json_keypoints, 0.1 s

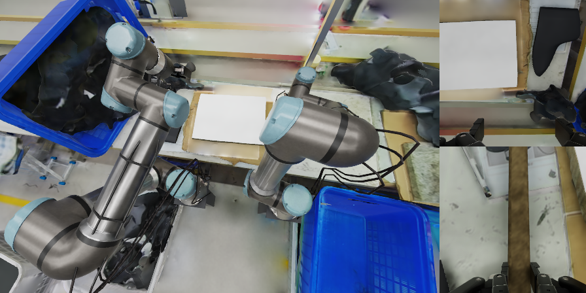R 470 -224 42, -1 0 -100, 21 98 0, 30. L 372 279 412, 45 -1 -89, 2 100 0, 88. Camera -93 -3 981, 33 12 -94, 14 -99 -8
{"right": {"points": [471.1, -223.4, 161.8, 464.4, -247.8, 41.9, 474.8, -199.4, 41.8]}, "left": {"points": [318.2, 280.5, 519.3, 373.2, 332.7, 411.8, 370.8, 225.2, 412.2]}}

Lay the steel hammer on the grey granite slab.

{"right": {"points": [473.7, -169.5, 198.8, 470.6, -179.9, 78.8, 474.9, -160.0, 78.7]}, "left": {"points": [318.2, 280.6, 519.2, 373.0, 332.9, 411.7, 370.9, 225.3, 412.1]}}
